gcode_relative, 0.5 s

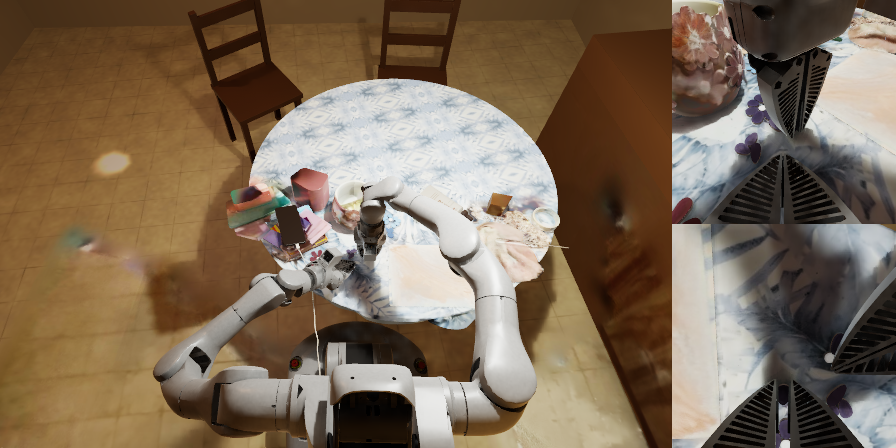R 554 -28 18, 2 0 -100, 3 100 0, 11. L 515 28 33, 54 -54 -65, -70 -71 0, 0. Camera -122 35 1264, 54 3 -84, 2 -100 -3

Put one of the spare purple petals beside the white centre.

T1 G91 G1 X-4.8 Y2.5 Z18.3 A-0.3 B0.2 C20.6 S7.1
